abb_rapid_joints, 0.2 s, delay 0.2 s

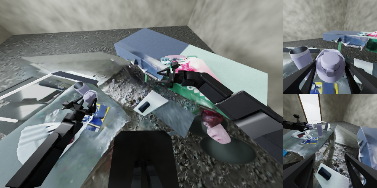R joints -30 37 41 -85 -45 47 12, 547 -86 418, 26 94 -24, 96 -26 0, 79. L joints -29 -36 2 105 31 -5 12, 436 328 362, 97 -23 -7, -23 -97 -2, 70. Torso joints 100. Base. Camera 218 26 790, 50 -2 -87, -1 -100 1
T_ROB_R: MoveAbsJ [-30.4,37.5,40.9,-84.8,-45.1,47.1,12.0], vmax, fine, tool0;
T_ROB_R: g_MoveTo 78.7;
T_ROB_L: MoveAbsJ [-29.1,-35.7,2.1,105.1,30.8,-5.4,11.5], vmax, fine, tool0;
T_ROB_L: g_MoveTo 70.4;
Set_torso [100.0];
Set_base [0.0,0.0,0.0];

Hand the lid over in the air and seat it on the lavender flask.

T_ROB_R: g_MoveTo 80.0;
T_ROB_L: MoveAbsJ [-31.2,-34.3,4.2,106.6,31.0,-2.6,11.0], vmax, fine, tool0;
T_ROB_L: g_MoveTo 30.1;
